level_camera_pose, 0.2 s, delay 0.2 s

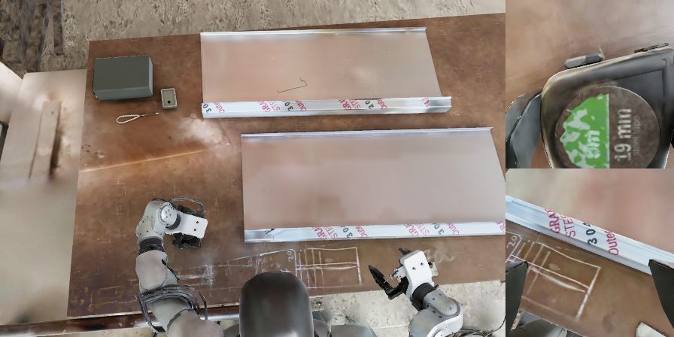R 317 929 148, -39 59 71, 90 6 44, 82. L -166 1108 251, 37 92 -11, -27 0 -96, 73. Camera 1126, 0 93 38, 100 0 0
R579732287461559571590506544082 L458777313537592489473500404073

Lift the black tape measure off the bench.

L459773313546589504506502400032
